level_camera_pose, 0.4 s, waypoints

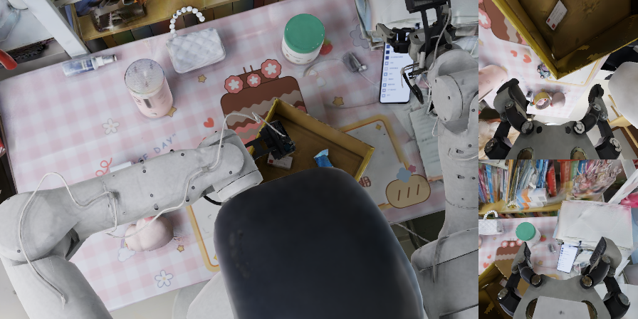R 328 1081 459, -22 57 79, 97 1 26, 120. L 0 1176 159, 8 100 6, 50 1 -86, 119. Camera 1337, 0 99 16, 100 0 0
R582770365478557579597501526120 L500794290508600506550501414119

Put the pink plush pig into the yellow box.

R582770365478556580597501526120 L482799278505599510589500454120
